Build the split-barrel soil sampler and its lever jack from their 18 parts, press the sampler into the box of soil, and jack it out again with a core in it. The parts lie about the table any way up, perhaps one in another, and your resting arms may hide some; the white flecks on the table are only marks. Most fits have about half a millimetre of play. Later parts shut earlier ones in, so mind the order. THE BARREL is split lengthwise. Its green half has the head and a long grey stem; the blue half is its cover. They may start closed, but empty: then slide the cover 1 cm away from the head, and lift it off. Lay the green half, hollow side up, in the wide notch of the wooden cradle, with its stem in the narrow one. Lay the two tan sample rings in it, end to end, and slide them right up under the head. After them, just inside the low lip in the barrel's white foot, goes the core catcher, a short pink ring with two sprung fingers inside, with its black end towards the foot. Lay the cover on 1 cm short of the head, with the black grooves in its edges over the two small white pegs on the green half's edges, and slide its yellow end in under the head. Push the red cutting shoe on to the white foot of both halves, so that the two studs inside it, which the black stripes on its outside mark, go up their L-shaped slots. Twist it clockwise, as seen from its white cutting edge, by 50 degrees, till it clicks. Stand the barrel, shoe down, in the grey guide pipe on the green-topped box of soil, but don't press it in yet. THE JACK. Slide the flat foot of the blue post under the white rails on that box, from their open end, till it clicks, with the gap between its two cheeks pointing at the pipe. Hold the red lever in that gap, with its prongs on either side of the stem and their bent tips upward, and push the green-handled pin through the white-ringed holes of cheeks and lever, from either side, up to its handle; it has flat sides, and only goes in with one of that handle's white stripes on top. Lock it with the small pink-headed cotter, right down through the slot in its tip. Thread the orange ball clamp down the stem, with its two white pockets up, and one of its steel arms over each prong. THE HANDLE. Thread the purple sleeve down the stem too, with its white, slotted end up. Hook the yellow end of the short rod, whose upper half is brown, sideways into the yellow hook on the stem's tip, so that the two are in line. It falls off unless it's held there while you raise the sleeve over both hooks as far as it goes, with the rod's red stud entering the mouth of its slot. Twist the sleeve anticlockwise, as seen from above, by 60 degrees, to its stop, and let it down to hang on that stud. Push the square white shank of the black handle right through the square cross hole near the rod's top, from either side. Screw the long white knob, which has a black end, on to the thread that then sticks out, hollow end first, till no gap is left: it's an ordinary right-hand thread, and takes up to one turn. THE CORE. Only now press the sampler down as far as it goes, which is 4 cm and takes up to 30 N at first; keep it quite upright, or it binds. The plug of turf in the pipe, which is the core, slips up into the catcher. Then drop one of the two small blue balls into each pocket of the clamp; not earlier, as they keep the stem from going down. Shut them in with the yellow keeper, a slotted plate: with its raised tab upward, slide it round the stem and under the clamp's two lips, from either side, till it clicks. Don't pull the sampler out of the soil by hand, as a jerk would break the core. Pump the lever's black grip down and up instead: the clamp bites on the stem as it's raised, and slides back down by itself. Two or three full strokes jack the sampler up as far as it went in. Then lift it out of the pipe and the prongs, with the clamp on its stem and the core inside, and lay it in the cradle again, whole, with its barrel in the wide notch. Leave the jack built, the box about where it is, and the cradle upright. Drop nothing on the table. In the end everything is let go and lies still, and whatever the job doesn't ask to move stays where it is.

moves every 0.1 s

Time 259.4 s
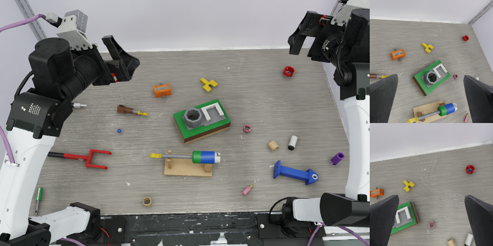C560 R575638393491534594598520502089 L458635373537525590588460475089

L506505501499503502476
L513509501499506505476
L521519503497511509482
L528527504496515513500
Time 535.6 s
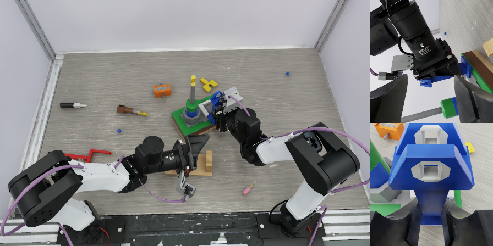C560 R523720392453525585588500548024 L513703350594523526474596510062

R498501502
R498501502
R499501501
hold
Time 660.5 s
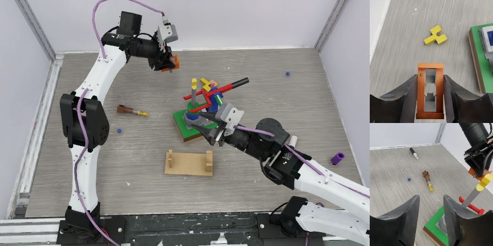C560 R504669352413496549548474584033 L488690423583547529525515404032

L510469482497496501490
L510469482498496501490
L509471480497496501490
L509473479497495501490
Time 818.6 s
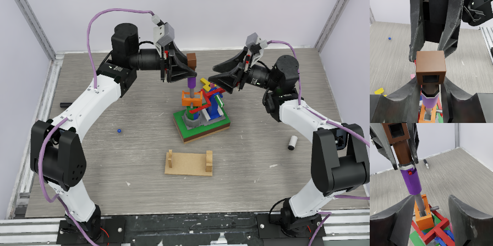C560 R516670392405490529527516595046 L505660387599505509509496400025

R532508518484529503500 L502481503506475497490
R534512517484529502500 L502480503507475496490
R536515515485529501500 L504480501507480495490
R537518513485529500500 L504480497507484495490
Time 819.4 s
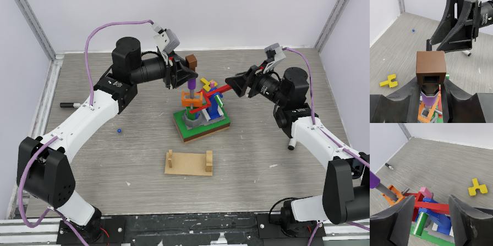C560 R533680396432508572569539561046 L505660387592509538538497408025

R545529498486529496500 L505479497508499495490
R547530495487528495500 L505479496508500495490
R548530492487528494500 L505479496508500495490
R548531490487527493500 L504480497508501495490
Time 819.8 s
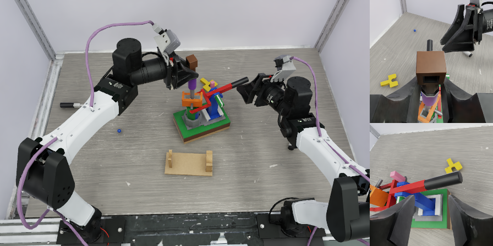C560 R543688394448521583582541540046 L505660387592509539539497408025

R537523493491521494500 L504480498508501495490
R537523490491520494500 L503481499507501495490
R538525487491520493500 L502483499506501496490
R535521488493518494500 L501485500506501497490
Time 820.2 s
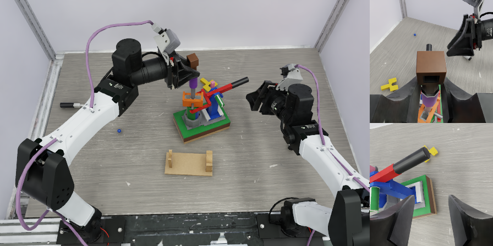C560 R553696390467534588590538519046 L506658386592505539539498408025

R536520485493519493500 L501489500505501498490
R537521484492519492500 L500493501504501499490
R535520485493517493500 L500496501503500499490
R537522482492518492500 L500497502
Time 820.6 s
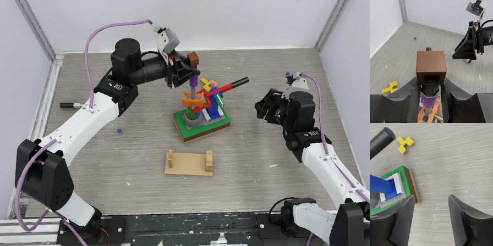C560 R561702385482543588594533503046 L506656386592503539539499408025

R538523479492519491500 L500497502
R535521480492517491500 L500498502
R537521477492517490500 L500498502
R538522476492518490500 L500498502
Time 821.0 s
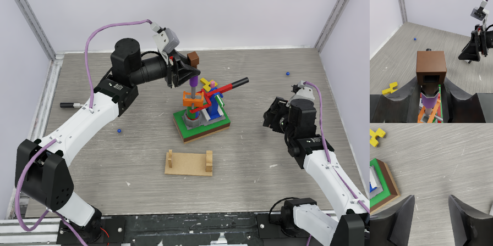C560 R570708379498551586596525488046 L506656386592503538538500408025

R536522476492517490500 L499499502
R537523473491517489500
R538522472491517488500
R536521473492516488500
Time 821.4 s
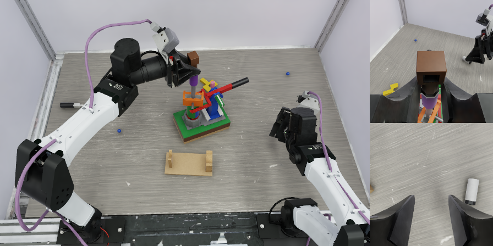C560 R578715371513558580595515473046 L506655386592502538538500408025

R534523471491515488500
R530523473492513489500
R527523475492511490500
R523518480494509492500
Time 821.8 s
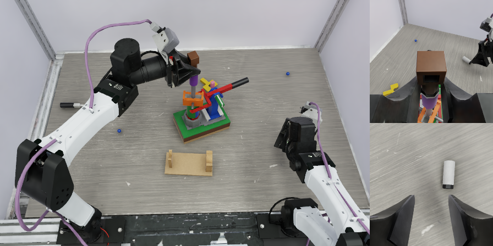C560 R584722363525563574593506464046 L506655386592502538538501408025

R519515489496507493500
R516514495498505495500
R513514499499504495500
R512512502501504496500
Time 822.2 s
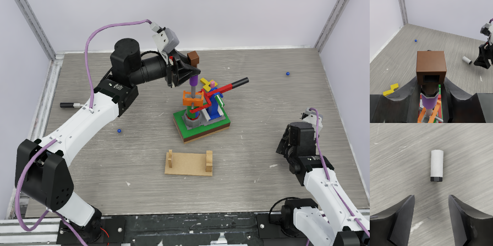C560 R587727360529566569592501461046 L506655386592502538538501408025

R510507505503503496500
R510502507504503496500
R510502507504503496500
R509502508504503496500
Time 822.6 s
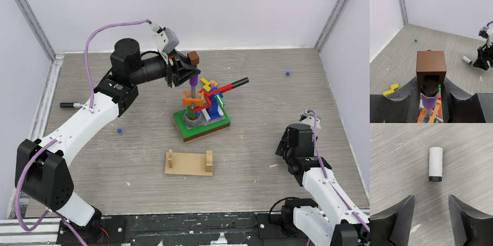C560 R587730360529566569592501460046 L506655386592502538538501408025

R509504507503503496500
R509502506503503496500
R509498506504503497500
R509496506504503497500
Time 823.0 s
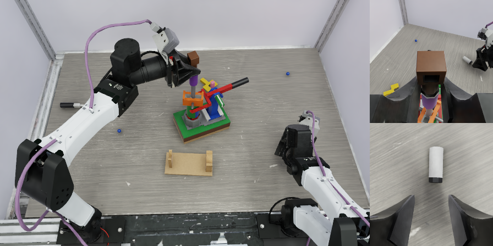C560 R587732361530567569592500460046 L506655386592502538538501408025

R509496505504502497500
R508497504503502497500
R507497504503502497500
R506497503503502497500
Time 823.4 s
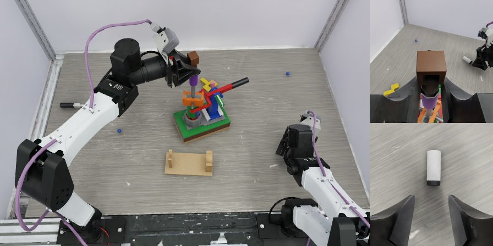C560 R589731362531565570591500459046 L506655386592502539539501408025

R505498503502502498500
R503499501
hold
hold
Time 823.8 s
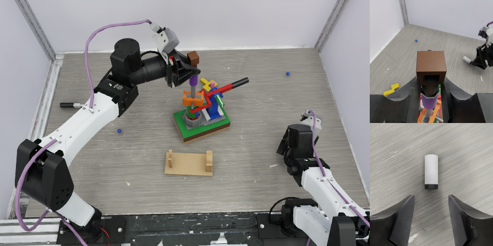C560 R590731362533563570591499458046 L506655386592502539539501408025

hold
hold
hold
L499500503499494500490
L497500506499489500490
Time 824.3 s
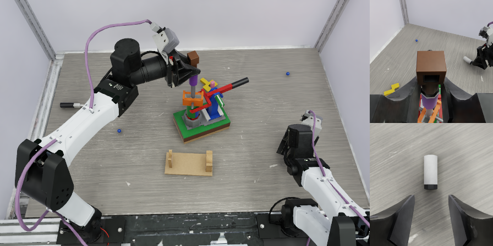C560 R590731362533563570591499458046 L506656387592502540540501408025

L496500507499487500490
L496497505500484500490
L495496504500481500490
L495497504500478499490
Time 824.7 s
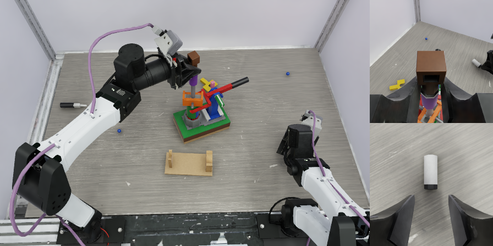C560 R590731362533563570591499458046 L506656388585503552552501415025

L493497505500476499490
L493497505499477499490
L493497506499478499490
L495497504499483499490
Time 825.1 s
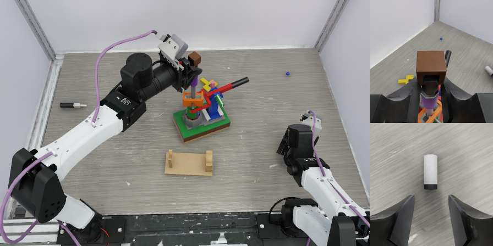C560 R590731362533563570591499458046 L506656388574503567567502426025

L497497501499487498490
L497497500499492498490
L497498500499495498490
L497497500499497498490
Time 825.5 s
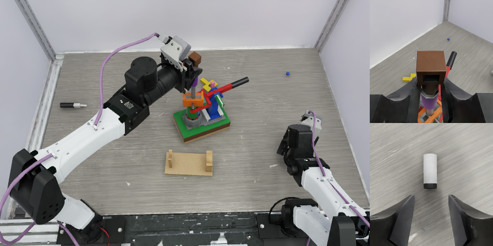C560 R590731362533564570591499458046 L506656388569503572572503431025

L498497499
L498497499
L499497499
L499497499
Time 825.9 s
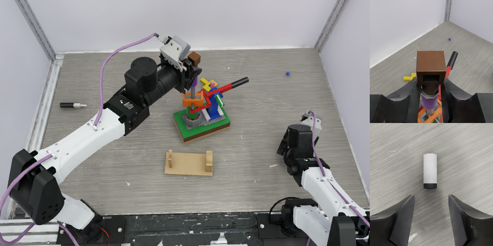C560 R590731362533564570591499458046 L505656388568503573573502432025

L500497499
L500497498
L501497498
L501498498
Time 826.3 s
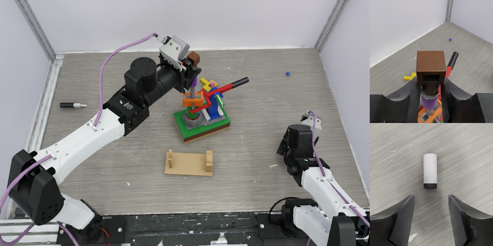C560 R590731362533564570591499458046 L505656388567503574574502433025

L501498499
L501498499
L501498499
L500498499
L500498499
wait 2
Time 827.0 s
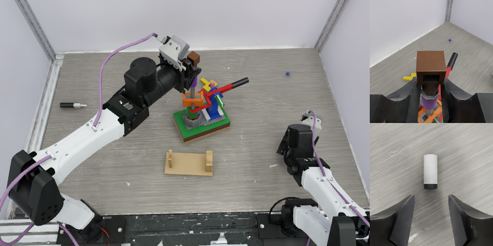C560 R590731362533563570591499458046 L505656388567503574574501433025

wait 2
L501493500501500500490
L501486501502500499490
L499486502502499499490
L497486504502497499490
L496487506502492499490
L494489507501488499490
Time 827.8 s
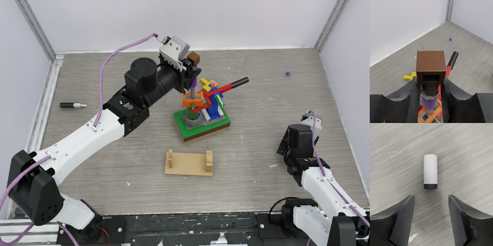C560 R590731362533563570591499458046 L505656388566504575575501434025

L494486506502484498490
L494483506502482498490
L493485506501480498490
L492487507501479498490
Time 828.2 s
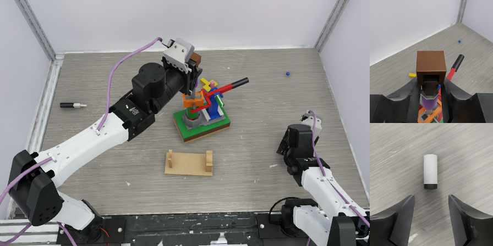C560 R590731362533563570591499458046 L505655387556503583583502444025

L492490508501480498490
L493494509500481499490
L496496508500485499490
L500498508500488500490
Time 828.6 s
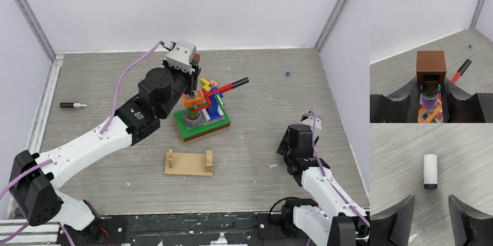C560 R590731362533563570591499458046 L504654386544502590590501456025

L502501508499492500490
L503502509499494501490
L503502510499496501490
L504503509499497501490
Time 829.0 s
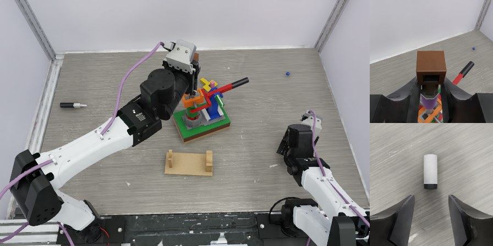C560 R590731362533563570591499458046 L503653386540502592592501460025

L505503509
L505504508
L504504507
L502504504
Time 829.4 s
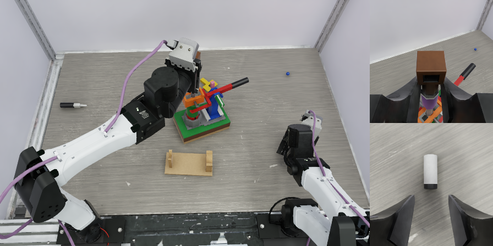C560 R590731362533563570591499458046 L504654388539503592592501461025

L500502502
hold
L500498500
L499498500
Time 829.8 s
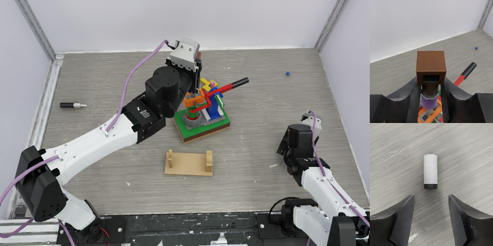C560 R590731362533563570591499458046 L504654388538503592592502462025

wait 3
L500503500
L501506500
L501510500
L501514500
L500517500
L500519500
L498513501501498499490
